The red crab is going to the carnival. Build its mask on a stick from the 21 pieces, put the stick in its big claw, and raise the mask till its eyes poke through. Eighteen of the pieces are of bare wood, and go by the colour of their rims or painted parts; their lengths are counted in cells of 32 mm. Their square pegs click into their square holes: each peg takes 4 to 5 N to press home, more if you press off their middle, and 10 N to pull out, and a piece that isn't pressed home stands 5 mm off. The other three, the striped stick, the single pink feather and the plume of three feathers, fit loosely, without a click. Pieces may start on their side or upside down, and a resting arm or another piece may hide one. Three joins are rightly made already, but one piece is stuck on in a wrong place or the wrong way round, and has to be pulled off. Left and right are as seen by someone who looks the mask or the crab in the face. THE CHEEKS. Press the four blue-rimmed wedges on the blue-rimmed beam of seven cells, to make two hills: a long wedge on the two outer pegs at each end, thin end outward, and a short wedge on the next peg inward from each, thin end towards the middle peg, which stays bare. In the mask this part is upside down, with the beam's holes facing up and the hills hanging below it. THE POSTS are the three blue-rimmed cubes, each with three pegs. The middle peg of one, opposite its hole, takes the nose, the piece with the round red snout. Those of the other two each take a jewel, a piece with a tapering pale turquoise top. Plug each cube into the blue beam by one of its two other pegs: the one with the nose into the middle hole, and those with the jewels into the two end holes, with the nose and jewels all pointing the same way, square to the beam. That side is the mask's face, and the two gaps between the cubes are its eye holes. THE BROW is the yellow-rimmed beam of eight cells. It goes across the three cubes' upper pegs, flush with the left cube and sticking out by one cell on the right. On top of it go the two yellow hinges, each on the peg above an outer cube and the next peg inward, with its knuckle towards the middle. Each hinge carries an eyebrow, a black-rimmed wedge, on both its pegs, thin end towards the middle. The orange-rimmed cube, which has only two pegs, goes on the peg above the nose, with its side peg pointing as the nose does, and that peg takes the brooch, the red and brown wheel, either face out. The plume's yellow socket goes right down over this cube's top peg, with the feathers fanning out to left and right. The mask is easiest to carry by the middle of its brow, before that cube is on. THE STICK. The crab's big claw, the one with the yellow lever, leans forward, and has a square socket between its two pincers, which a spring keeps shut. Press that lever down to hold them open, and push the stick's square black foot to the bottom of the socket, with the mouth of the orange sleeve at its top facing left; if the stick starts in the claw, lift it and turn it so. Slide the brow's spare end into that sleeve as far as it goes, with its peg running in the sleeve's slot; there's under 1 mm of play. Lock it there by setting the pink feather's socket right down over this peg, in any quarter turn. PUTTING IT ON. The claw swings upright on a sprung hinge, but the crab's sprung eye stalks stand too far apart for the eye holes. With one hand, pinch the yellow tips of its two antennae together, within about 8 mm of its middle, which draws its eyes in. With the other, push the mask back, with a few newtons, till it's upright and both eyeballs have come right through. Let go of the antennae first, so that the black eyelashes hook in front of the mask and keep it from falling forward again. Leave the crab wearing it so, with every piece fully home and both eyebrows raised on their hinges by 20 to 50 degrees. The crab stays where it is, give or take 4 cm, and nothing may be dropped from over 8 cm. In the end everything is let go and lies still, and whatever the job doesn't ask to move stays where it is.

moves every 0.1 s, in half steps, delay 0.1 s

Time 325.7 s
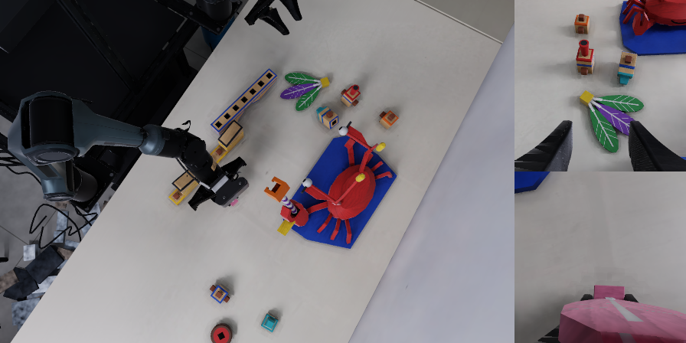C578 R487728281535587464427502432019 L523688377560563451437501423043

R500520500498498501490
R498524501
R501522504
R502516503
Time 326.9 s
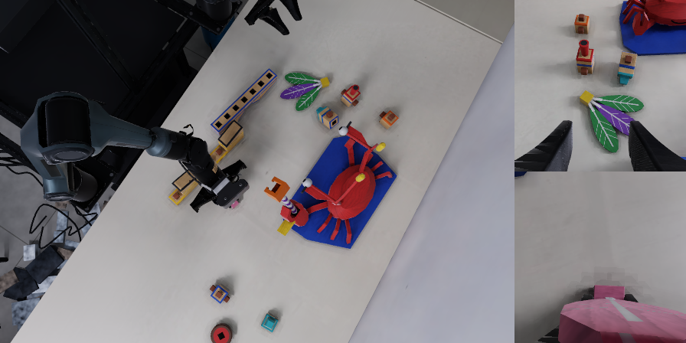C578 R487734280535586463427500432019 L523688377560563451437501423043

R498508504
R498508504
R498508504
R499508506
R499508506
R498508504
R498508504
R498508504
R499508506
R499508506
R498508504
R498508504501498502514
R499508506501498502512
R498508504501500502509
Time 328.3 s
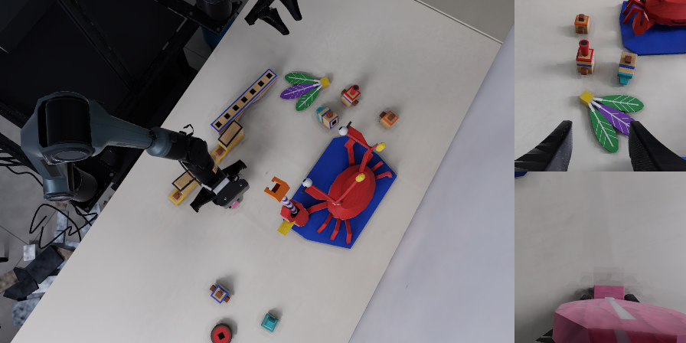C578 R487735280535586463427500431025 L523688377560563451437501423043

R498504504
R500502503
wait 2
R498500504
R495490506
R491480511
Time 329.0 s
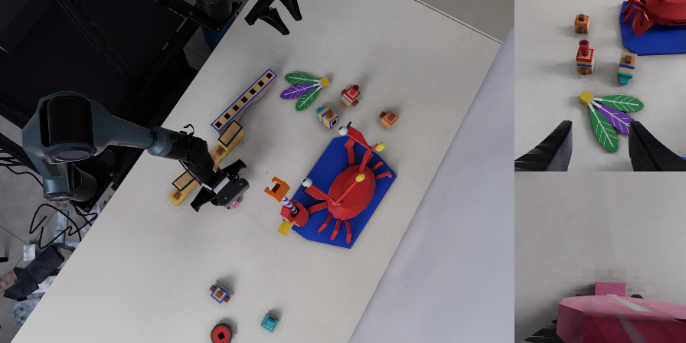C578 R487735281535586463428500431030 L523688377560563451437501423043

R479462512
R470442509
R450432492
R434428476498502501500
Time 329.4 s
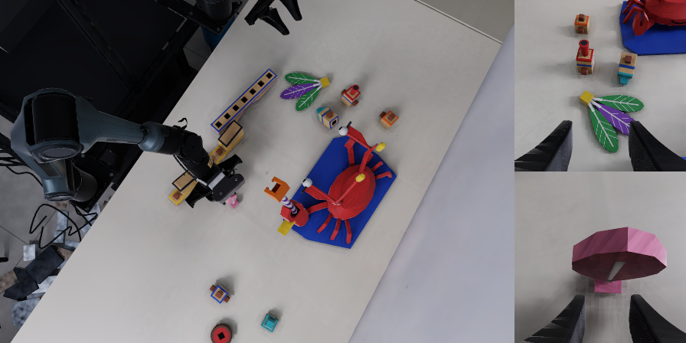C578 R483730283535587464428500431030 L523688377560563451437501423043

R432436460498502504521
R437444447497502507521
R448456449497502507510
R474460440497500510500
